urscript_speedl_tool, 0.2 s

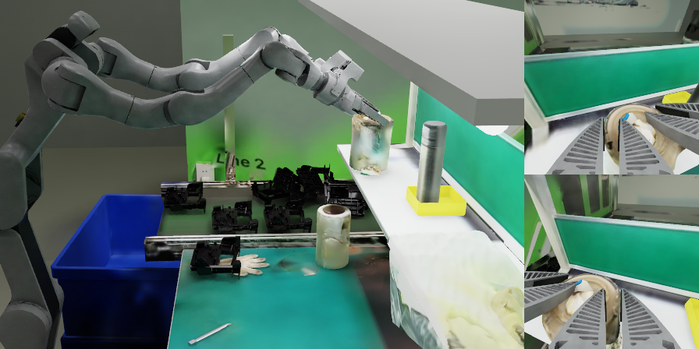R 347 461 1740, 79 53 31, 36 0 -93, 25. L 342 459 1831, 82 53 -23, -27 0 -96, 24. Camera 1007, 0 34 94, 100 0 0

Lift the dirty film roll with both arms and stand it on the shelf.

speedl(in_tool([-0.016, 0.000, 0.013, 0.01, -0.02, 0.01]), a=5) # right
rq_move(255) # right
speedl(in_tool([-0.015, -0.001, 0.012, 0.00, -0.01, 0.00]), a=5) # left
rq_move(255) # left
